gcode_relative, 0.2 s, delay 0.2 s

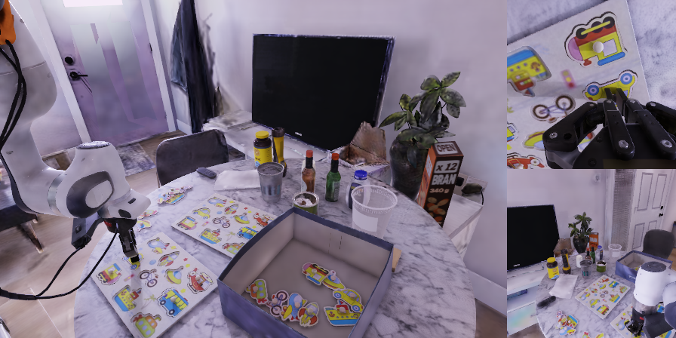R 363 240 20, 0 1 -100, 42 91 1, 12. Camera 147 -421 599, 66 58 -48, 64 -77 -6

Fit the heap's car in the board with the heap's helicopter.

G91 G1 X1.5 Y1.5 Z26.1 A0.0 B0.2 C0.1 S30.0
